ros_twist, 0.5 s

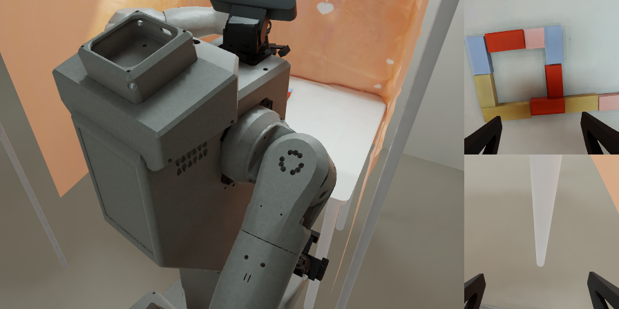R 239 -166 -192, 78 14 -61, 18 -98 0, 89. L 604 313 126, 4 -18 -98, -98 -20 0, 69. Base. Head 22 52. Camera -485 -475 912, 56 49 -67, 66 -75 0

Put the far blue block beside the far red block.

right_twist: {linear: {x: 0.000, y: 0.000, z: 0.000}, angular: {x: 0.00, y: 0.00, z: 0.00}}
right_gripper: {position: 0.089}
left_twist: {linear: {x: -0.103, y: 0.040, z: 0.046}, angular: {x: -0.28, y: -0.06, z: -0.05}}
left_gripper: {position: 0.070}
cmd_vel: {linear: {x: 0.000, y: 0.000}, angular: {z: 0.006}}
head: {pan: 0.00, tilt: 0.00}
